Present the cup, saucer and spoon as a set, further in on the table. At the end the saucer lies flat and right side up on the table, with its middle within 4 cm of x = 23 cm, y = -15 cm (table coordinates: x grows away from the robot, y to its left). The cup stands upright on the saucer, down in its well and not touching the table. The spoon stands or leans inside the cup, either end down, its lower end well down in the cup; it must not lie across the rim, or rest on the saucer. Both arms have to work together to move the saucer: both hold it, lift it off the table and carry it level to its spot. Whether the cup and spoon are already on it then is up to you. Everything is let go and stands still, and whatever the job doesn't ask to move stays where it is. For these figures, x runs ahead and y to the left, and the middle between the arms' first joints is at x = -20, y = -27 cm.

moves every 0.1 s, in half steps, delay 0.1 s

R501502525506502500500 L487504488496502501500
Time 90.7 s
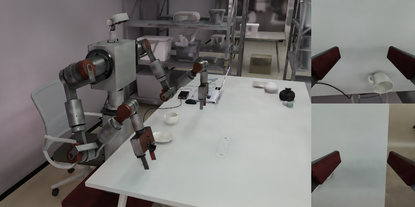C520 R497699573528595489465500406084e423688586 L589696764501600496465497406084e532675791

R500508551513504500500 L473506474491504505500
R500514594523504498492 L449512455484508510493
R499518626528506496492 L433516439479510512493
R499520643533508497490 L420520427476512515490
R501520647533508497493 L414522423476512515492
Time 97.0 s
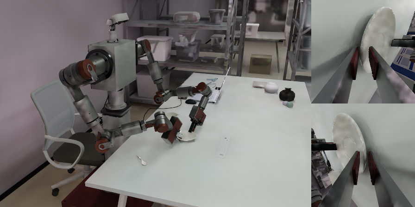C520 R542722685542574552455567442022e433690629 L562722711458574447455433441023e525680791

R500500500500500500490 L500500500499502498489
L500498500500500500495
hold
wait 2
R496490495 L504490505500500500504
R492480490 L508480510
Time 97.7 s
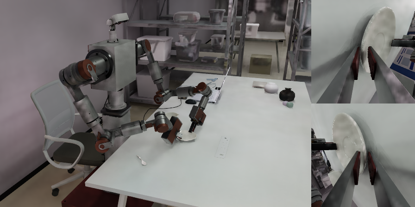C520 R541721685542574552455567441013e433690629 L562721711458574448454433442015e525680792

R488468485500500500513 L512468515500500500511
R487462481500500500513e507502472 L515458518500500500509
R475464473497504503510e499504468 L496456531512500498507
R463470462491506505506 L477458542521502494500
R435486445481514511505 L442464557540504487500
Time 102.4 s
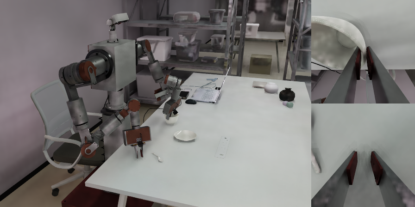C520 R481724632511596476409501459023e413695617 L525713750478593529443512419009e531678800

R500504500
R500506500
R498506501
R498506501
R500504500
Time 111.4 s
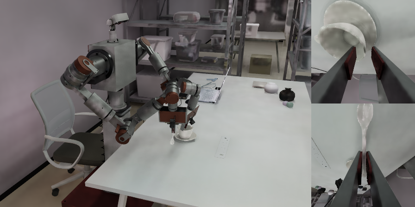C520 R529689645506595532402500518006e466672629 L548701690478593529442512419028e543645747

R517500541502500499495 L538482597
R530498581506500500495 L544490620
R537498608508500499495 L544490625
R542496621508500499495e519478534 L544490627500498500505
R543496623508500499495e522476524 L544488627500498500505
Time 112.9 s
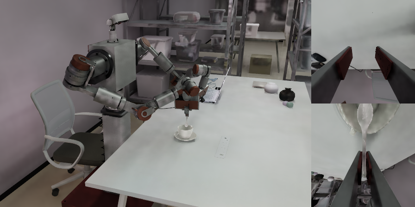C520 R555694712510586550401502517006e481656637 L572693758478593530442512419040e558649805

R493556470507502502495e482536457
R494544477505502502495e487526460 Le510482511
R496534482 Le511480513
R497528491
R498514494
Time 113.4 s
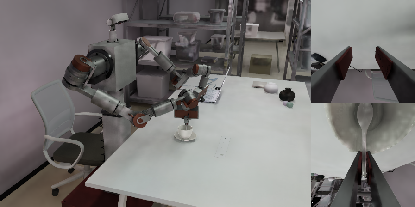C520 R554704707510584553401502516006e478663631 L573692758479593529443512419040e559647806

R497506497
hold
hold
hold
hold
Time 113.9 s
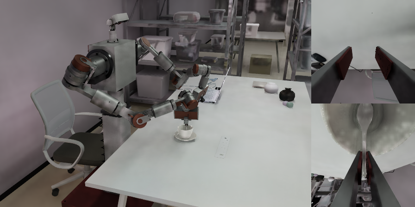C520 R554705707510584553401501516006e477663631 L572693758478593529442512419040e559647806

hold
hold
R500500500500502500515
R500500500500502500515
R500500500500500500508
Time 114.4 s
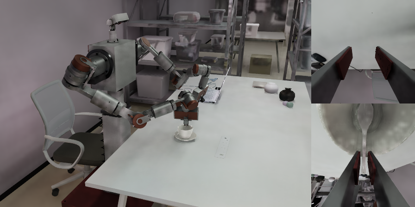C520 R554705707510584553402501517020e477663630 L572693758478593529442512419040e559647806

hold
hold
hold
R496476484
R493454469
R485448442500500500510
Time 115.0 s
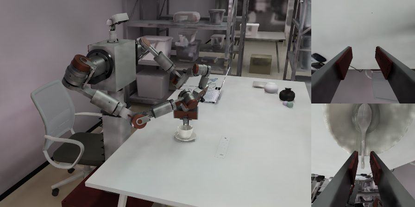C520 R553701704510584553402500517020e477664627 L572693758478593529442512419040e559647806

R476450422500500500510
R464456402500500500510
R456460391500500500507
R464472409500500500506e483516430
R475480432e489508447
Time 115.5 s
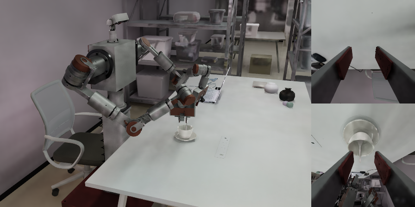C520 R544689680510584553402501517039e475667614 L572693758478593529442512419040e559647806

R488490466
R497498491
hold
hold
hold
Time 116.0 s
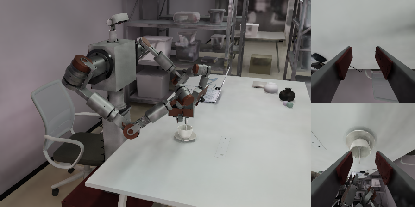C520 R543687676510584553402501517040e473668608 L572693758478593529442512419040e559647806

hold
hold
hold
hold
hold
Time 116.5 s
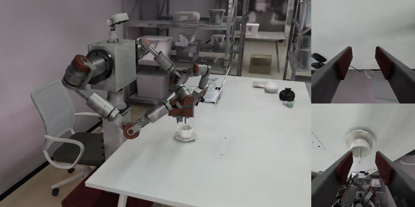C520 R543687676510584553402501517040e473668608 L572693758478593529442512419040e559647806

hold
hold
hold
hold
hold
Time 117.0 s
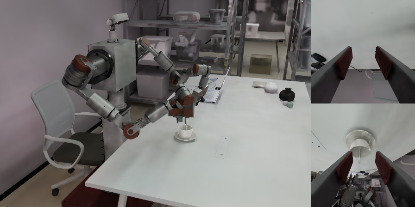C520 R543687676510584553402501517040e473668608 L572693758478593529442512419040e559647806

done
